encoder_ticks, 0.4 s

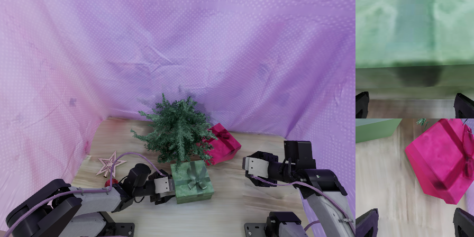R joints 0 42 41 -56 -29 -79, 192 -227 189, 48 49 -72, 87 -16 47, 63. L joints -40 75 9 27 25 34, 169 72 51, 26 -78 -57, -96 -17 -22, 74. Camera -101 19 828, 64 3 -77, 1 -100 -3
2049,2524,2519,1415,1714,1146,63,1590,2903,2152,2355,2331,2435,74

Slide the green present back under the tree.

2049,2524,2519,1415,1714,1146,63,1637,2812,2142,2270,2356,2463,73
